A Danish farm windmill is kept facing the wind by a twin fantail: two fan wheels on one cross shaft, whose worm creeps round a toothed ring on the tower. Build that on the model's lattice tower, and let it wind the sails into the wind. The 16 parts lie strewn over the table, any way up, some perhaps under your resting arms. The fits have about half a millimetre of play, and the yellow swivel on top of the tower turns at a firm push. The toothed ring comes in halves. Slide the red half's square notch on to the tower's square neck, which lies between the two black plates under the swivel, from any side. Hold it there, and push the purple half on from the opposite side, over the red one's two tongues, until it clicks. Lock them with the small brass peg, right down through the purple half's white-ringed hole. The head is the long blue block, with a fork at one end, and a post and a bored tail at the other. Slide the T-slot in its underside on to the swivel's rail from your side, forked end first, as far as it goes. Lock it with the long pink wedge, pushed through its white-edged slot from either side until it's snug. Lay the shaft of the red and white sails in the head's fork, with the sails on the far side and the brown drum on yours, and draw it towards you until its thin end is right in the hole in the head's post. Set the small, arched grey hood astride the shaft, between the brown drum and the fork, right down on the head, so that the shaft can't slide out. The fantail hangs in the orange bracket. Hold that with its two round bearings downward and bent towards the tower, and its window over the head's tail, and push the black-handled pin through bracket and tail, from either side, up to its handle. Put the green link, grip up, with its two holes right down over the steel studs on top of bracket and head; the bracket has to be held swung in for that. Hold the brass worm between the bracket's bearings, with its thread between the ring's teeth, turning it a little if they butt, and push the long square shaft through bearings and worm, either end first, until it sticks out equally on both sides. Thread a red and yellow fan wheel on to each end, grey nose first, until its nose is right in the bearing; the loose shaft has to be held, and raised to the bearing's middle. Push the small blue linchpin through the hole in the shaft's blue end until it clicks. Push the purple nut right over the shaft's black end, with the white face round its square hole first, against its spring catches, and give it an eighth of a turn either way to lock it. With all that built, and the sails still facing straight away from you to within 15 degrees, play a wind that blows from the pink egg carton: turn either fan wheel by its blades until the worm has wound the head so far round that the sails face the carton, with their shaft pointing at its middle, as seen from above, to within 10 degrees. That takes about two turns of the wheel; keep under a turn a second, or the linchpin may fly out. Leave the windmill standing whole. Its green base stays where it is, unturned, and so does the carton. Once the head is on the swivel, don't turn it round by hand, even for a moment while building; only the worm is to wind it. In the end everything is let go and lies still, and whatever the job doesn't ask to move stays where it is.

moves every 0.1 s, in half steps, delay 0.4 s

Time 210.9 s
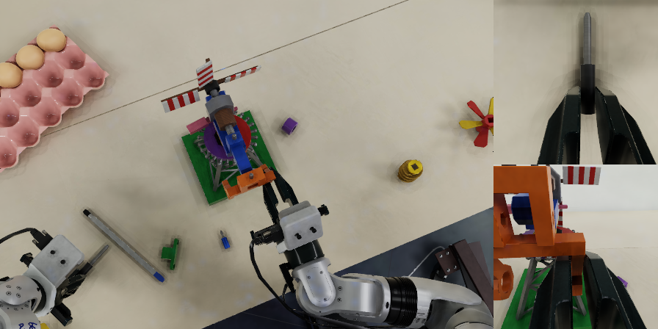C574 R504674300461498592592499539008e567679253 L433706266531590532576497435010e445649217

L500476500
L500450500
L530424518506510500491
L562410539513520501491
L589414553518530503491
L600420558520532503491
L602424558520534503491
L600422558520534503491
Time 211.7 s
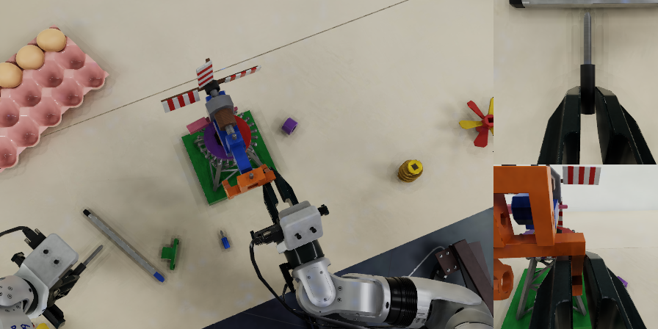C574 R504674300461498592592499539008e567679253 L434698267529590531575499433010e443645215

L599424555520534503491
L600428553519534505491
L596432552519532507491
L598436550517532506491
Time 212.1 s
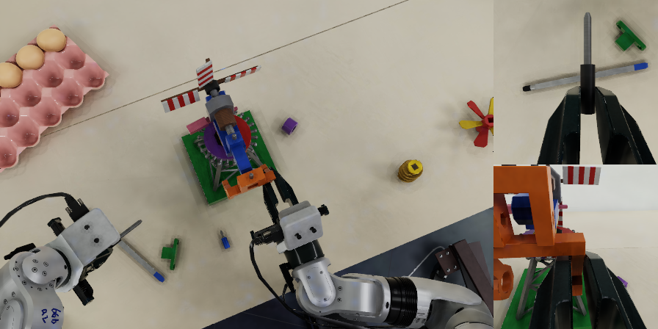C574 R504674300461498592592499539008e567679253 L451684276534587535560509420010e443640217

L568462535510520506491
L540484519503508503491
L520498510
L519494512
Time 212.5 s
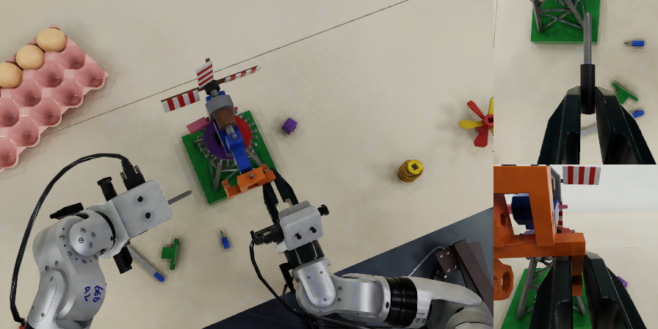C574 R504674300461498592592499539008e567679253 L468670286539584538542521411010e444639226

L519492512
L520492514
L519492512
L512492509
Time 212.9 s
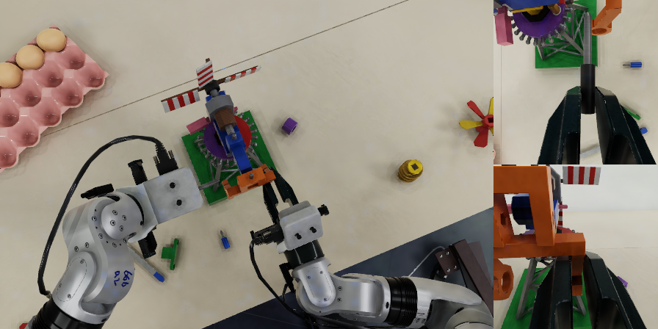C574 R504674300461498592592499539008e567679253 L476668289540584537536522409010e446638232

L508492507
L506492507506502502491
L506492507506502502491
L506490507506502500491
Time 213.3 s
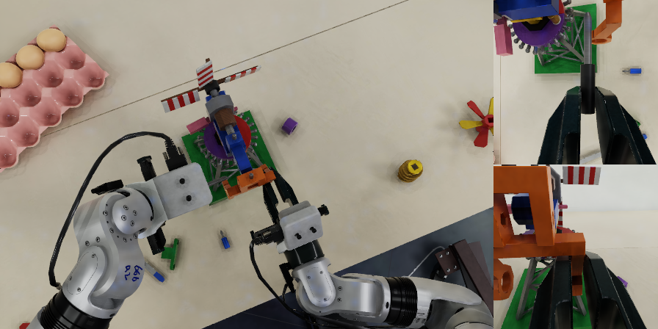C574 R504674300461498592592499539008e567679253 L478668290540584536536522409010e447639234

L504492506
L504492506
L502494505
L503496503
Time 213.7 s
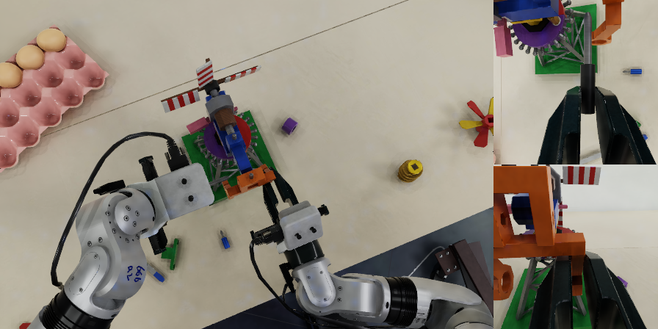C574 R504674300461498592592499539008e567679253 L478668290540584537536523410010e447639234

L501496503
hold
hold
hold
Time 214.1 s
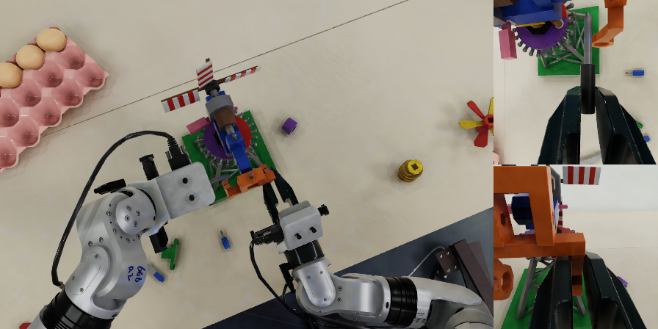C574 R504674300461498592592499539008e567679253 L479667291540583538536524410010e447639234

hold
R500500500497500501493
hold
R497500501
hold
R499500504
R499500504
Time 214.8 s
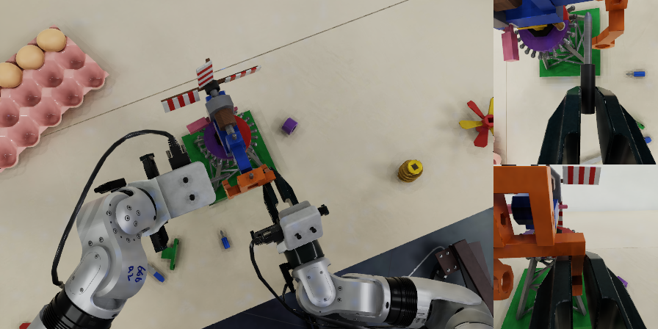C574 R504674300461499592592500539008e567679253 L479667291540583539536525410010e448639235

R499500504
R499500504
R498500506
R498500506
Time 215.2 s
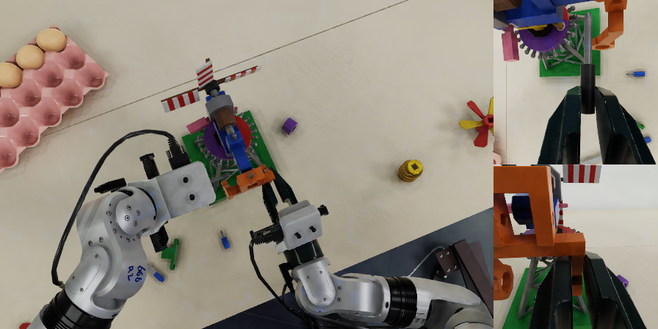C574 R504674300461499592592500539008e567679253 L479667291540583539536525410010e448639235

R498500506
R495498507
R495498509
R496498509
R496500509
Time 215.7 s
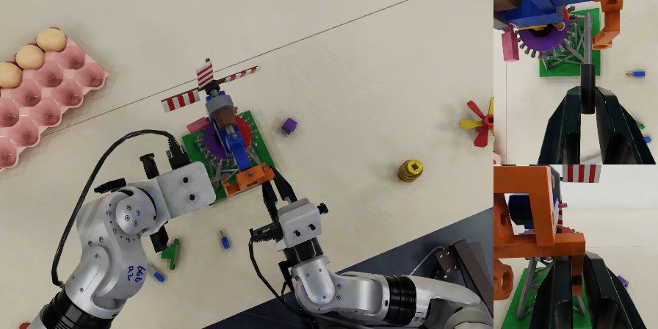C574 R504675301461499592592500539008e566679253 L479667291540583539536525410010e448639235

R496500509
R496500509
R496498509
R496498509
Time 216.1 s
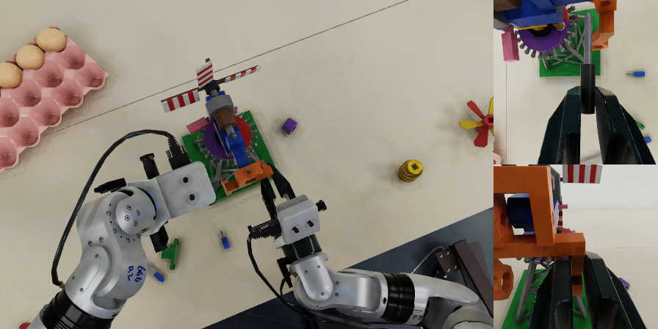C574 R504675302461499592592500539008e566678254 L479667291540583539536525410010e448639235

R496498509
R496500509
R496498509
R497498507
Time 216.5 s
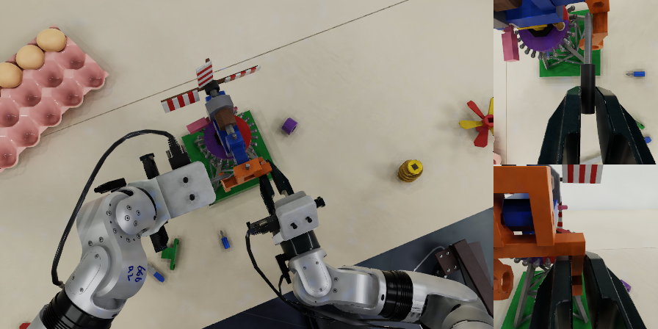C574 R503675303461500592592500539008e565678254 L479667291540583539536525410010e448639235

R499498504
hold
hold
hold
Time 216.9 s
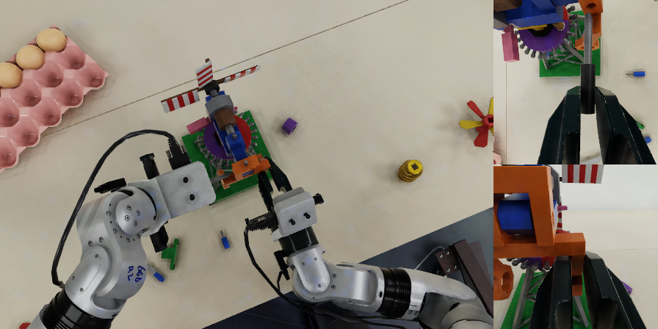C574 R503675305461500592592500539008e565678255 L479667291540583539536525410010e448639235

L503502499
L506502500499498497491
L506502500
L504502500
hold
L504502500
L506502500
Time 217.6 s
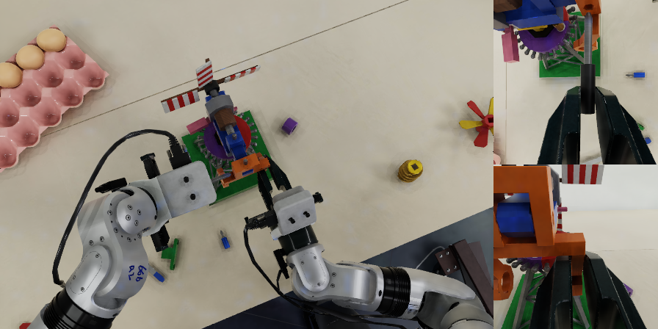C574 R503675305461499592592500539008e565678255 L479667291540583539536524410010e448639235

L506500500
hold
hold
L506502500
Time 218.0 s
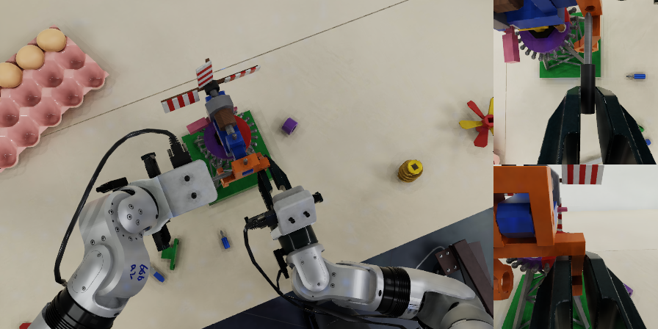C574 R503674305461499592592500539008e565678255 L479667292540583539537524410010e448639235

L508502501
L508502501
L506502502
L504500501
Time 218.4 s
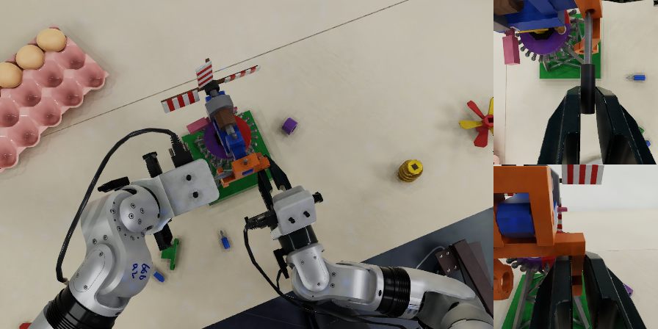C574 R503674305461499592592500539008e565678255 L480667292540583539537524410010e448639236

hold
hold
hold
L502502501
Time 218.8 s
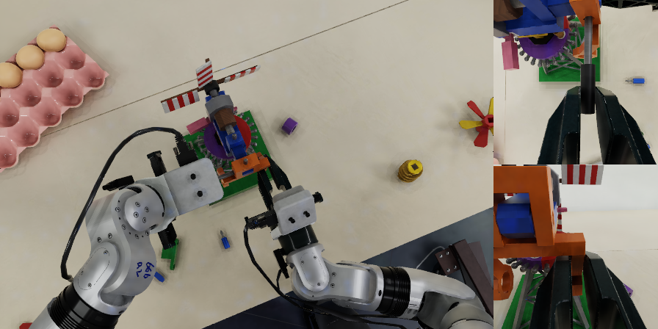C574 R503674305461499592592500539008e565678255 L481667292541583539537524410010e449639236

L506502502502498501491
L507502503
L507502503503498499491
L509502504
L511502504
L511502504
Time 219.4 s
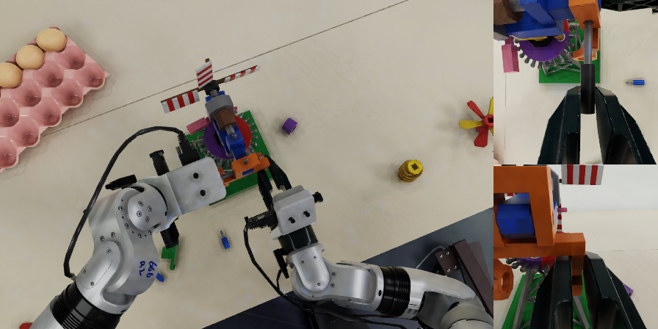C574 R503674305461499592592500539008e565678255 L482667292540583539537524410010e449639237

L511500504
L511500504
L511502504
L510502506
